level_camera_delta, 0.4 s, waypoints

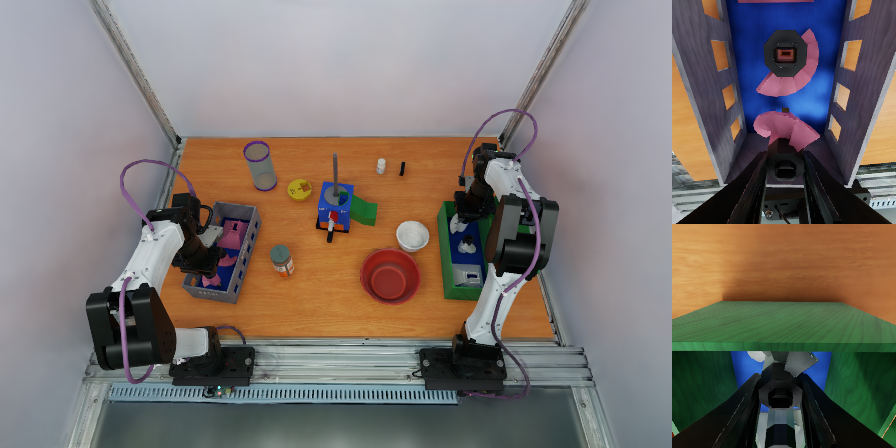R 357 893 539, 0 100 0, 100 0 -6, 27. L -338 859 369, 0 100 0, 99 0 -17, 27. Camera 966, -1 86 51, 100 1 0

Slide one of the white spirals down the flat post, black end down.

R500500500500500500493 L500503499499500499493
